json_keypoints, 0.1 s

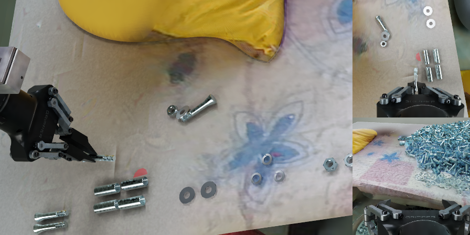R 297 -330 111, 78 23 -58, 26 -96 -3, 103. L 500 340 36, 0 0 -100, -98 21 0, 7. Camera 109 -233 710, 46 49 -74, 4 -84 -54
{"right": {"points": [203.9, -357.8, 180.8, 281.2, -270.7, 112.6, 313.5, -389.7, 108.9]}, "left": {"points": [499.5, 340.5, 156.1, 486.5, 342.9, 36.0, 513.3, 337.1, 36.2]}}

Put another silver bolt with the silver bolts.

{"left": {"points": [488.8, 366.9, 154.7, 477.8, 368.3, 34.6, 500.3, 364.7, 34.7]}}
